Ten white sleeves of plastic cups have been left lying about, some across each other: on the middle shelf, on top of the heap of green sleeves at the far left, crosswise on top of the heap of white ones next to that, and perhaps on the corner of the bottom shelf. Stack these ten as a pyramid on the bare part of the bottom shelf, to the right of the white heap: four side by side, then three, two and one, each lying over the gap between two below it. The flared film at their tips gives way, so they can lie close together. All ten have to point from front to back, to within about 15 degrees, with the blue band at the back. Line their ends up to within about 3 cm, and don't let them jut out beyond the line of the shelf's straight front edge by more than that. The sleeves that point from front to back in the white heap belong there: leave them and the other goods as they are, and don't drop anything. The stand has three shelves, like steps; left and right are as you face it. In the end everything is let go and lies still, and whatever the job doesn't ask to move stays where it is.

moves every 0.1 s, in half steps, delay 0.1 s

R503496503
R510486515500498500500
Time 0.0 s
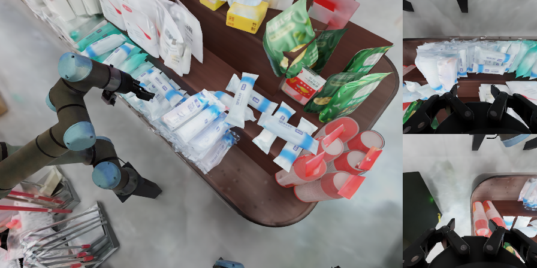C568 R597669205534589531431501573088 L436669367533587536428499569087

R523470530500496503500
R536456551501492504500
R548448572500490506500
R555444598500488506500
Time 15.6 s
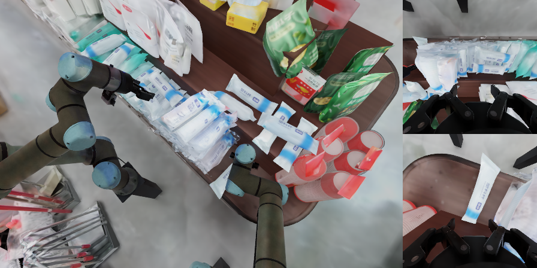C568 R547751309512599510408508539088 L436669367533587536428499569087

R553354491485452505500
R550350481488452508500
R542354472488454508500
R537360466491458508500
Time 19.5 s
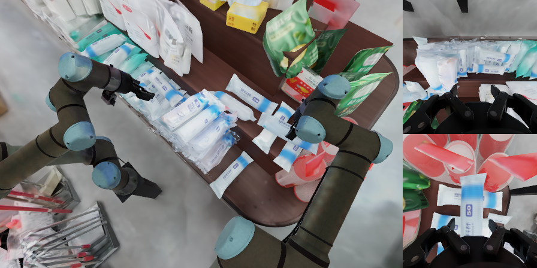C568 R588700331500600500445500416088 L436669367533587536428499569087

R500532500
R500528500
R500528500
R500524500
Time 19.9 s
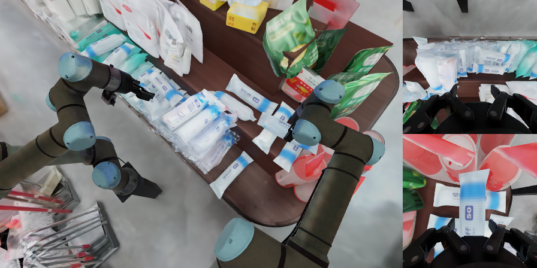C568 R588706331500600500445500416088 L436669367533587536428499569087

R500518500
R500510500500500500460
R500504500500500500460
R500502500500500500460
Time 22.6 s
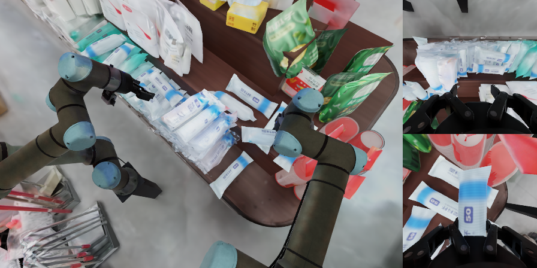C568 R567702321500600500488500401067 L436669367533587536428499569087

R383524400500444500490
R385532393500444500490
R391536391500446500490
R402540392500448500490
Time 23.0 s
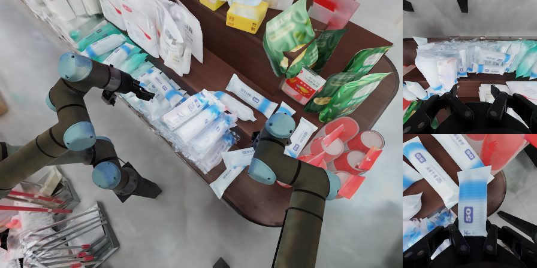C568 R544707300500600499527499404067 L436669367533587536428499569087

R414540400500454500490
R429538411500460500490
R446530433501470502490
R468520459501482502490
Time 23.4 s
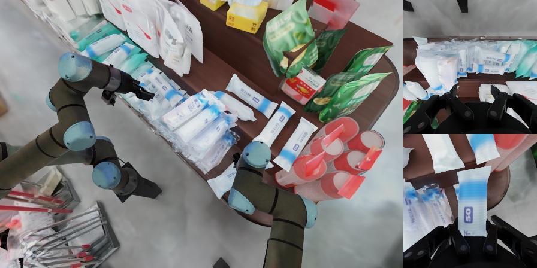C568 R531714284500600500551500414067 L436669367533587536428499569087

R486508483500492500490
R496502495
hold
hold
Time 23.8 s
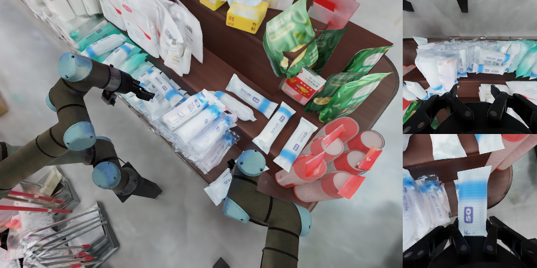C568 R529715281500600500554500416067 L436669367533587536428499569087

hold
R505512503
R516544513500498500490
R532590522500494500490
R546636526500488500490
R555668524500486500490
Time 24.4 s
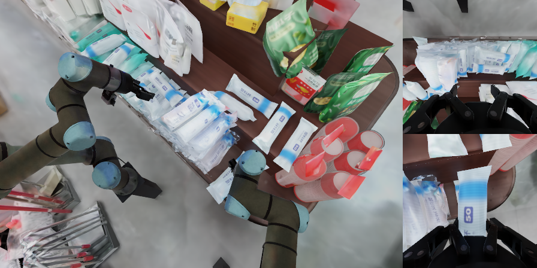C568 R533728285500600500557500418067 L436669367533587536428499569087

R557688514498484501490
R554696499498484501490
R547690484498482501490
R536672472500484500490
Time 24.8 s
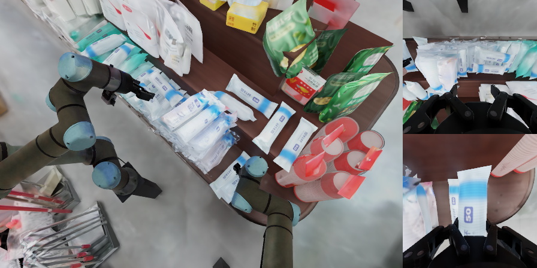C568 R543761286500600500565500424067 L436669367533587536428499569087

R528646468500486500490
R518614469500490500490
R512572477498494501490
R505532488
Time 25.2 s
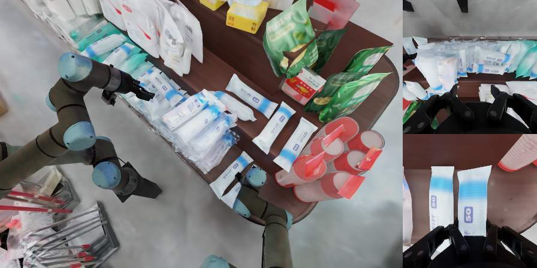C568 R547783281500600500570500429067 L436669367533587536428499569087

R502510496
hold
hold
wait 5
R499508508
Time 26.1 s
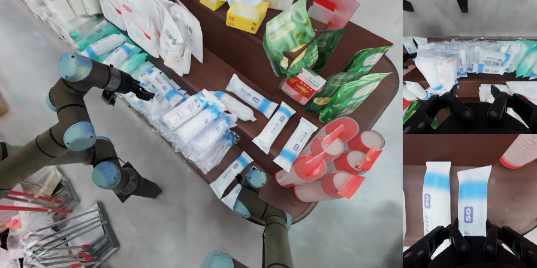C568 R547784280500600500570500429067 L436669367533587536428499569087

R502514517
R502520527
R502520527
R501520528
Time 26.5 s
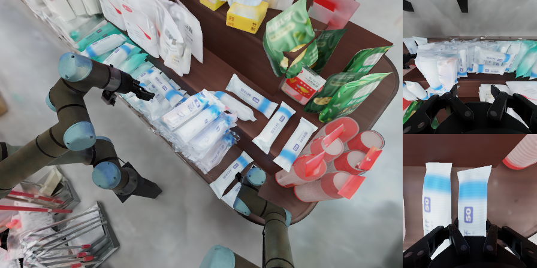C568 R547787284500600500570500429067 L436669367533587536428499569087

R500518524
R499514517
R497510508
R498506504502500499514
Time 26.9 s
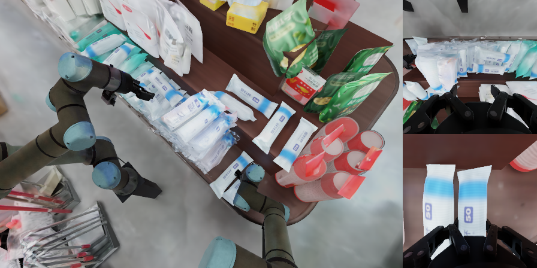C568 R547790287500600500570500429067 L436669367533587536428499569087

R498502501502500499505
R500500500500500500505
R500498497
R502486499
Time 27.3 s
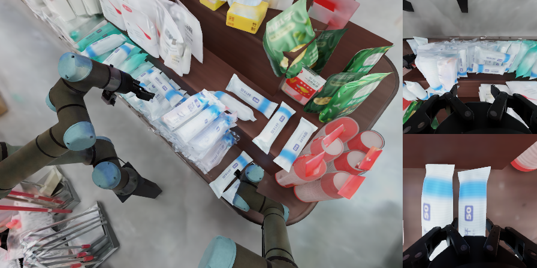C568 R547790287500600500570500429072 L436669367533587536428499569087

R502474499
R501464502
R501462502
R501464502
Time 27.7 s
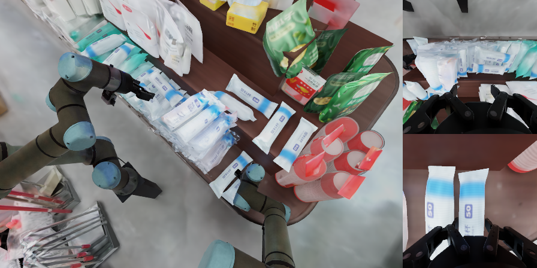C568 R547786287500600500570500429072 L436669367533587536428499569087

R501474502
R495476497502500499517
R491476492502500499517
R485470486500500500516
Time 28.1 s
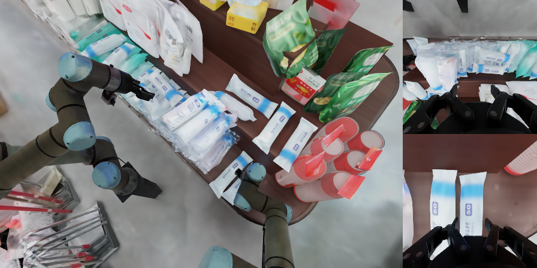C568 R546781286500600500570500429084 L436669367533587536428499569087

R491478489500500500505
R495488494
R499496498
hold
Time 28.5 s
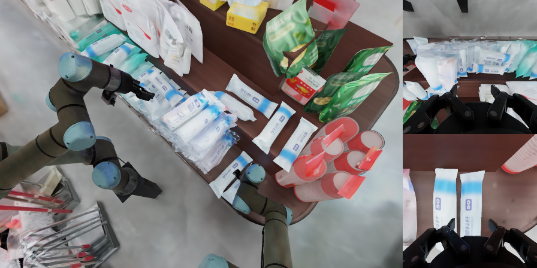C568 R545779285500600500570500429088 L436669367533587536428499569087

hold
R498486504
R497452508500498500500
R493406516500496500500
R489362518500494500500
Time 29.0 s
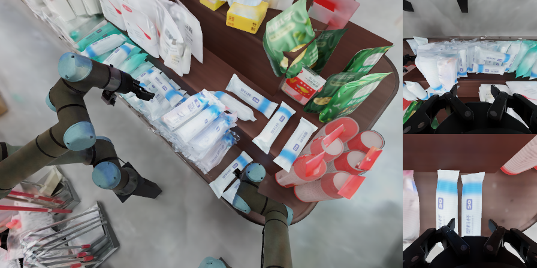C568 R545772286500600500571500429088 L436669367533587536428499569087

R482336513500494500500
R477324501500494500500
R474332491500494500500
R476360484
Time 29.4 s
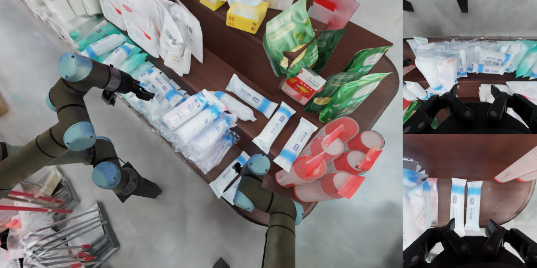C568 R541742287500600500573500432088 L436669367533587536428499569087

R483408486502496499500
R492458494
R499490498
hold
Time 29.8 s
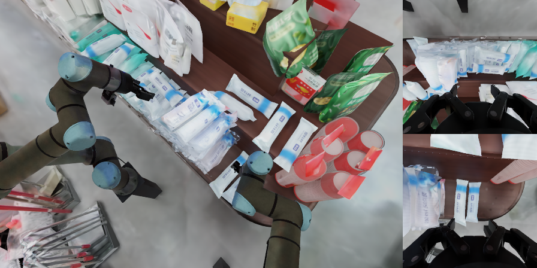C568 R539730285500600500575500433088 L436669367533587536428499569087

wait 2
R504498505
R513490521
R525480544
R539470567
R550464583498498501500
